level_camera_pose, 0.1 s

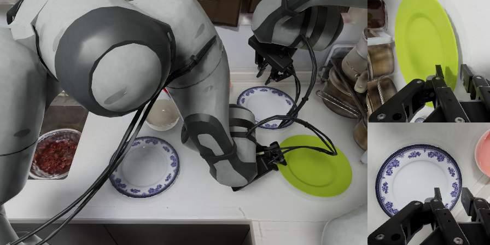R 250 552 656, -14 98 17, -62 -22 76, 32. L 276 691 419, 82 58 6, -57 82 -5, 28. Camera 722, -1 76 65, 100 2 0
R562638414486598517438478576032 L569673355582558506443582495028

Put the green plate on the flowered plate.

L572674355581558506443582495028
